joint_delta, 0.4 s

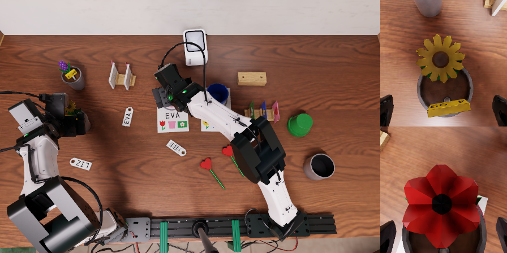R joints 39 132 103 -28 10 17, 461 85 82, 52 20 -83, 34 -94 -1, 91. L joints 34 90 54 -24 19 28, 343 415 119, 57 1 -82, 1 -100 0, 91. Camera 32 51 926, 33 -3 -94, -2 -100 3

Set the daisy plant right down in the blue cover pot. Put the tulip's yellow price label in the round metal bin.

R503448578383501507469 L500500500500500500501
